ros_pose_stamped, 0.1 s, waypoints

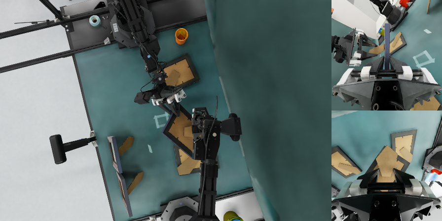R 140 -75 180, -7 -13 -99, -20 -97 14, 45. L 80 7 170, 19 -93 -32, -62 13 -77, 13. Camera 36 2 940, 1 4 -100, 97 -26 0
right_pose: {position: {x: 0.1401, y: -0.0754, z: 0.1803}, orientation: {x: 0.992, y: -0.105, z: -0.027, w: 0.067}}
right_gripper: {position: 0.0454}
left_pose: {position: {x: 0.0804, y: 0.0072, z: 0.1697}, orientation: {x: 0.324, y: -0.744, z: 0.573, w: 0.119}}
left_gripper: {position: 0.0133}

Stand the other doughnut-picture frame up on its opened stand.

right_pose: {position: {x: 0.1402, y: -0.0757, z: 0.1803}, orientation: {x: 0.992, y: -0.105, z: -0.029, w: 0.069}}
right_gripper: {position: 0.0000}
left_pose: {position: {x: 0.0805, y: 0.0069, z: 0.1699}, orientation: {x: 0.324, y: -0.740, z: 0.576, w: 0.121}}
left_gripper: {position: 0.0000}
